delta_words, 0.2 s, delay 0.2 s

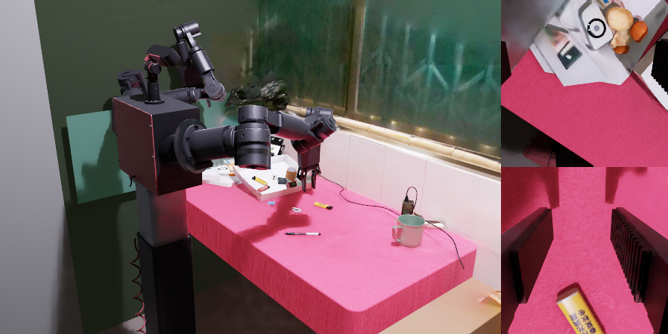R 259 804 1942, 6 97 22, 89 -15 42, 40. L -235 503 2192, 22 95 20, 95 -17 -25, 86. Camera 861, 0 34 94, 100 0 0

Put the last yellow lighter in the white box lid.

R right 34 down 5 near 55 tipnear 8 ccw 15 tipright 1 open 2 L left 2 away 2 tipaway 0
